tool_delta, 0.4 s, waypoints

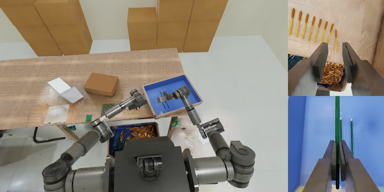R 137 1135 760, -18 86 48, 95 2 32, 3. L -82 1179 700, 4 99 17, 94 -9 34, 18. Camera 1256, -2 82 57, 100 3 0

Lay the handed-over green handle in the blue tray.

R478573542498499499497 L485507525511504499499
